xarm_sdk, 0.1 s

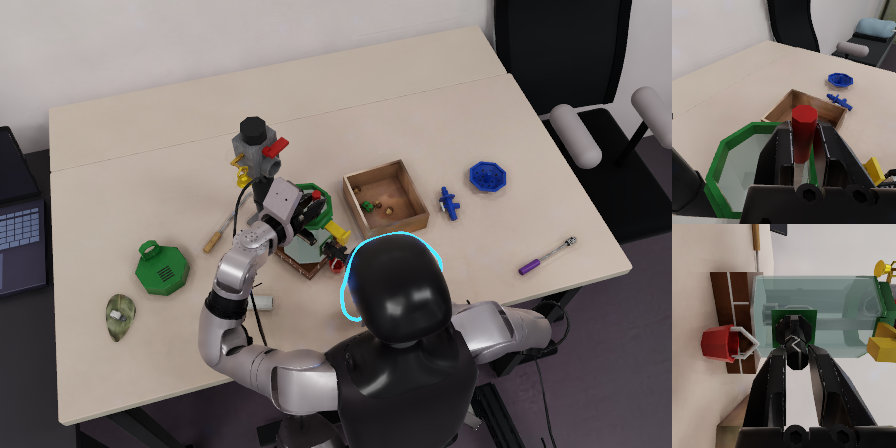R 265 -14 75, 75 66 0, -1 2 100, 14. L 327 25 220, 54 -80 -26, -83 -56 0, 15. Camera -237 159 1067, 50 -15 -85, -29 -96 0
right.set_servo_cartesian([265.1, -14.0, 75.4, 90.3, 1.5, 131.0])
right.set_gripper_position(134)
left.set_servo_cartesian([326.9, 25.1, 220.0, 179.7, -74.9, -55.8])
left.set_gripper_position(146)

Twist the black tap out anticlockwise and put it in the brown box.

right.set_servo_cartesian([257.6, -22.0, 76.8, 90.3, 1.5, 131.1])
right.set_gripper_position(0)
left.set_servo_cartesian([326.6, 24.9, 220.0, 179.6, -74.9, -55.7])
left.set_gripper_position(0)
